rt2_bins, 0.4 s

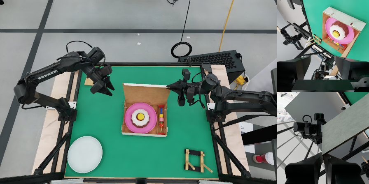R 67 -133 279, 4 100 0, -62 3 -78, 2. L 46 154 269, -50 -65 -57, 77 -3 -64, 57. Camera -284 9 1012, 40 1 -91, 1 -100 -1

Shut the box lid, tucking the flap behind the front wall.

0 112 129 126 125 85 127 252 128 128 128 128 128 128 71
